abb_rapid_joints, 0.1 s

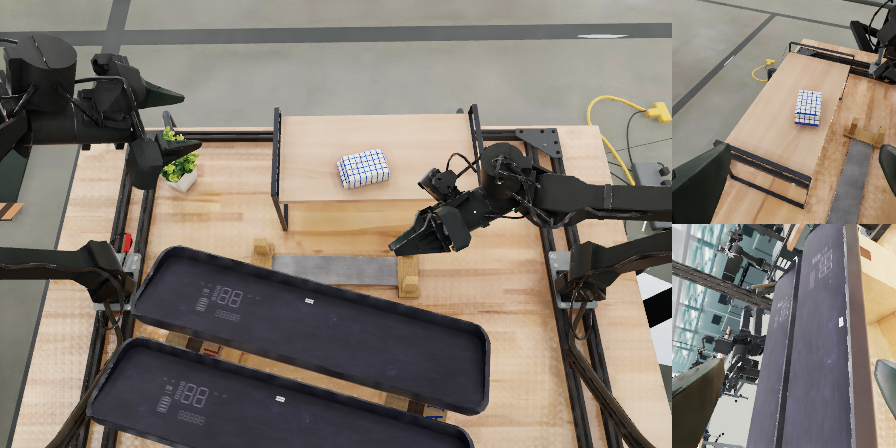R joints -13 67 44 8 -37 57, -16 -81 277, -40 89 -20, 44 0 -90, 80. L joints 32 60 93 -64 8 4, 121 228 415, 35 -80 -50, -92 -40 0, 80. Camera -305 13 1015, 41 0 -91, 0 -100 0
T_ROB_R: MoveAbsJ [-12.6,67.2,44.2,7.7,-37.4,57.4], vmax, fine, tool0;
T_ROB_R: g_MoveTo 79.5;
T_ROB_L: MoveAbsJ [32.0,59.9,92.8,-64.0,7.6,4.5], vmax, fine, tool0;
T_ROB_L: g_MoveTo 80.3;

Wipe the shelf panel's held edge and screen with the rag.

Stop;
